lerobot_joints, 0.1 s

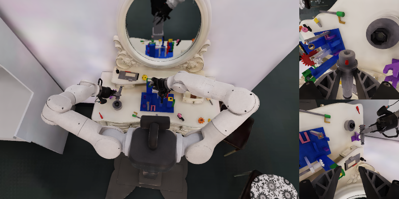R joints 59 -56 -53 -119 21 -13 15, 399 20 296, 29 61 -73, 13 73 67, 35. L joints -53 -31 91 -96 59 -27 37, 409 261 143, 25 -66 -71, 26 75 -61, 20. Camera -199 12 1242, 47 2 -88, 6 -100 1
{"right_j1.pos": 59.1, "right_j2.pos": -56.3, "right_j3.pos": -53.2, "right_j4.pos": -119.5, "right_j5.pos": 21.0, "right_j6.pos": -13.2, "right_j7.pos": 15.4, "right_grip.pos": 43, "left_j1.pos": -52.9, "left_j2.pos": -31.0, "left_j3.pos": 90.7, "left_j4.pos": -95.7, "left_j5.pos": 58.9, "left_j6.pos": -27.2, "left_j7.pos": 37.5, "left_grip.pos": 25}

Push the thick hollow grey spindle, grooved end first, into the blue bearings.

{"right_j1.pos": 59.4, "right_j2.pos": -58.9, "right_j3.pos": -51.7, "right_j4.pos": -119.7, "right_j5.pos": 21.6, "right_j6.pos": -11.2, "right_j7.pos": 16.2, "right_grip.pos": 43, "left_j1.pos": -54.3, "left_j2.pos": -29.8, "left_j3.pos": 91.1, "left_j4.pos": -97.6, "left_j5.pos": 58.3, "left_j6.pos": -26.8, "left_j7.pos": 37.7, "left_grip.pos": 0}
